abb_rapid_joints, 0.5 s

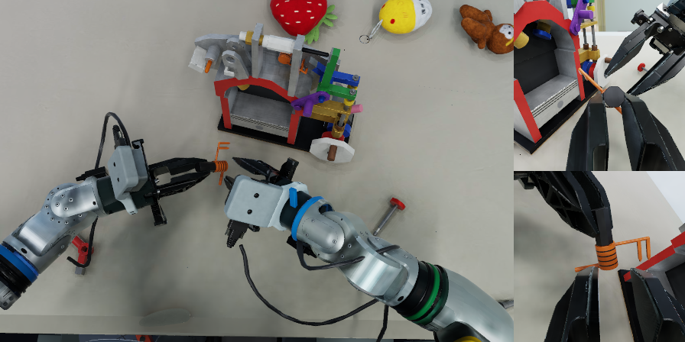R joints -42 -51 42 -38 28 40 10, 292 -13 115, 60 70 -39, 77 -36 53, 26. L joints -27 65 -38 -3 -54 -18 -34, 294 35 120, 32 -95 -4, -95 -31 -6, 12. Camera 80 -42 663, 36 0 -93, 0 -100 0
T_ROB_R: MoveAbsJ [-42.3,-51.0,41.8,-38.2,27.6,39.5,9.8], vmax, fine, tool0;
T_ROB_R: g_MoveTo 25.8;
T_ROB_L: MoveAbsJ [-26.6,64.9,-38.3,-2.7,-54.1,-17.9,-33.8], vmax, fine, tool0;
T_ROB_L: g_MoveTo 12.1;

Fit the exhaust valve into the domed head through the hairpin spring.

T_ROB_R: MoveAbsJ [-39.2,-55.5,38.3,-42.1,30.2,38.8,10.7], vmax, fine, tool0;
T_ROB_R: g_MoveTo 25.7;
T_ROB_L: g_MoveTo 0.0;
